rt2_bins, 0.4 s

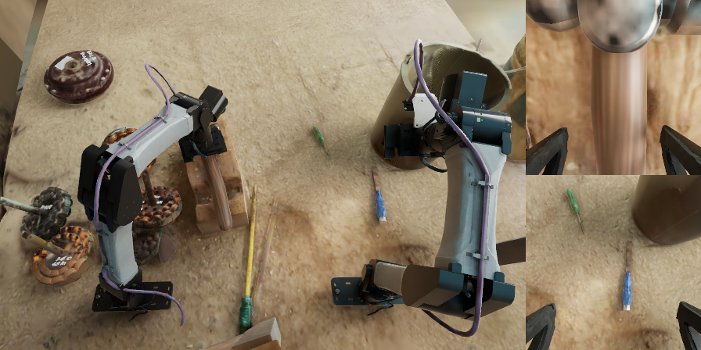R 276 -360 318, 49 0 -87, -1 -100 0, 90. L 376 133 134, 16 7 -98, 31 -95 -2, 68. Camera -119 -30 904, 48 -1 -88, -2 -100 -1

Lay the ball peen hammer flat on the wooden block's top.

0 128 128 128 128 128 128 0 89 116 134 128 124 118 73
